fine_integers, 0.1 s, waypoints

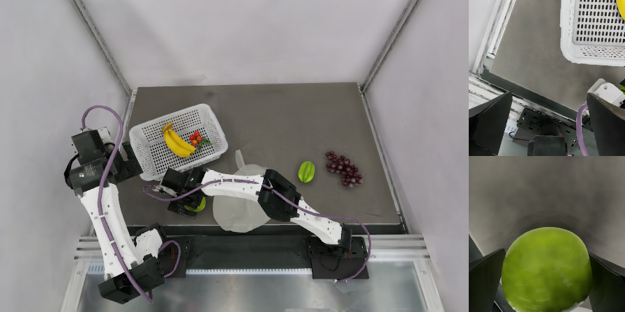R 160 200 23, 10 34 -94, 96 -26 1, 86. L 179 389 248, 53 25 -81, 43 -90 0, 87. Camera -163 18 963, 49 3 -87, 0 -100 -3
16002,20046,2266,-23031,-17599,-4238,8599,17852,38917,24801,-27919,-6283,-9091,8660

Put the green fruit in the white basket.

16002,18046,6266,-22982,-17577,-4233,8638,17811,38825,24691,-27827,-6282,-9192,8660
